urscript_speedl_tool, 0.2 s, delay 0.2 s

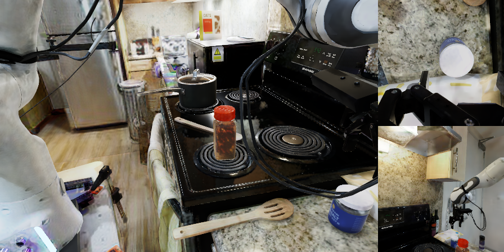R 318 282 360, -1 100 1, 3 -1 100, 88. Camera 394, -3 45 89, 100 6 0

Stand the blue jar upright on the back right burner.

speedl(in_tool([-0.017, 0.005, 0.126, 0.00, 0.00, 0.00]), a=5)
rq_move(1)
